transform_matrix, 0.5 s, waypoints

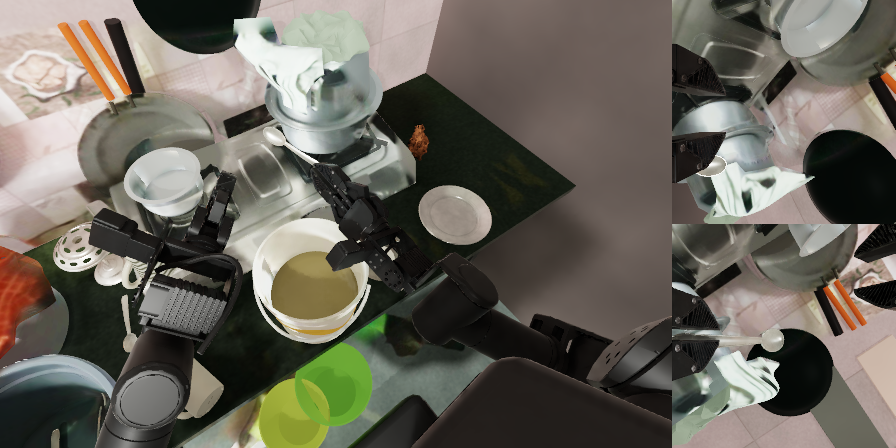R 544 -177 325, 99 7 10, -5 -56 83, 10. L 578 -1 359, 82 -49 -29, -6 -58 82, 35. Camera 163 46 819, 45 -30 -84, -56 -83 0
right matrix: -0.111 -0.046 0.993 0.544 0.827 -0.558 0.067 -0.177 0.551 0.829 0.099 0.325; gripper: 0.010
left matrix: 0.563 -0.057 0.824 0.578 0.656 -0.575 -0.488 -0.001 0.502 0.816 -0.286 0.359; gripper: 0.035

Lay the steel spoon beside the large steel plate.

right matrix: 0.072 0.029 0.997 0.473 0.629 -0.777 -0.023 -0.337 0.774 0.628 -0.074 0.248; gripper: 0.000
left matrix: 0.682 0.038 0.730 0.636 0.417 -0.841 -0.345 0.181 0.601 0.540 -0.589 0.303; gripper: 0.036
